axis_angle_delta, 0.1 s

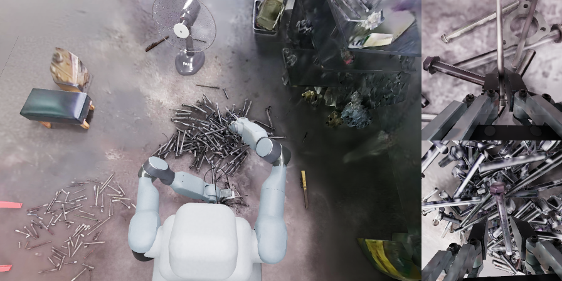R 681 -76 172, 35 31 -88, -90 -16 -41, 29. L 235 -111 56, 5 -35 -94, -99 -16 0, 8. Camera 56 -19 1564, 36 2 -93, 4 -100 -1

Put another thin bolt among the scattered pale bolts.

right position: -1.2 -2.7 2.9; rotation: -0.97 0.17 0.19 0.9; gripper: 3.6
left position: 0.1 1.5 5.0; rotation: -0.97 -0.21 0.07 0.6; gripper: 0.0
